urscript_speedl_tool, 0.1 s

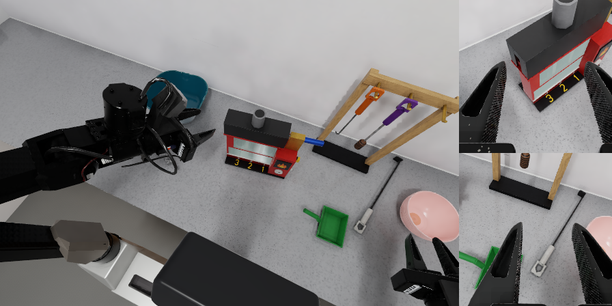R 350 421 18, 22 34 91, 97 -15 -18, 40. L -57 399 260, 72 42 55, 59 4 -80, 59. Camera 727, 0 91 42, 100 0 0

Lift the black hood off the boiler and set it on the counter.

speedl(in_tool([0.016, -0.069, 0.103, 0.48, 0.17, -0.57]), a=5) # right
rq_move(154) # right
speedl(in_tool([0.017, 0.023, 0.118, -0.11, -0.15, 0.05]), a=5) # left
rq_move(107) # left
